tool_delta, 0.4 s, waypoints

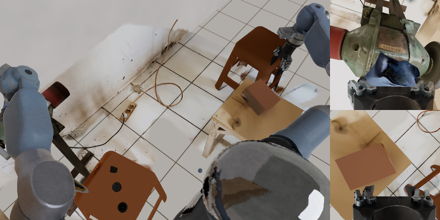R 526 897 801, -10 100 -1, -11 0 99, 70. L -558 767 480, -55 81 20, -35 0 -94, 88. Camera 1594, 0 84 54, 100 0 0

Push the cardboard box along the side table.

R500500500500500500499 L485500465501501500498
